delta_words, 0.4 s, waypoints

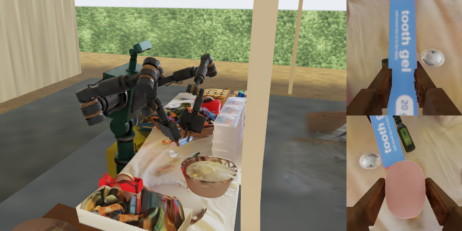R 12 772 1684, 34 91 25, 57 1 -82, 37. L 73 786 1763, -32 87 -38, -76 0 65, 18. Camera 906, 0 34 94, 100 0 0

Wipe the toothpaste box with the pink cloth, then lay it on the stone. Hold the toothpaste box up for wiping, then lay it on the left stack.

R right 13 down 5 away 12 tipnear 1 cw 1 tipleft 1 close 20 L right 8 down 2 away 4 tipnear 1 close 15
